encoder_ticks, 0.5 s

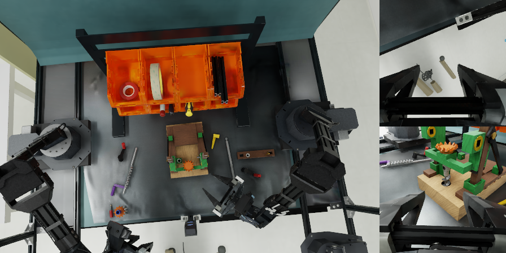R joints 55 39 17 -81 87 148, -198 -83 84, 65 75 -12, 76 -65 -2, 54. L joints -64 27 -1 -143 -68 27, -370 164 104, 21 -52 -82, -34 -83 44, 55. Camera -198 -10 1043, 22 -1 -98, -8 -100 0
2675,2494,2237,1122,3043,3729,54,1315,2350,2033,420,1279,2356,55

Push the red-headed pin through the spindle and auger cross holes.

2675,2494,2237,1122,3043,3729,56,1254,2468,1971,179,968,2152,56
